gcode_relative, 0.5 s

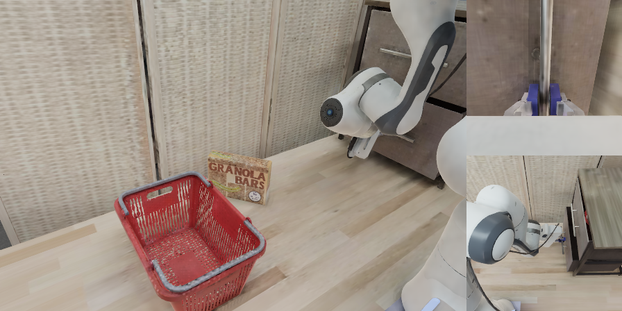R 391 -345 137, 1 -93 -38, -2 38 -93, 11. Camera -71 524 544, 71 -48 -51, -55 -83 3

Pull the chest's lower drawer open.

G91 G1 X-1.3 Y73.4 Z-0.6 A0.0 B0.0 C0.0 S2.6
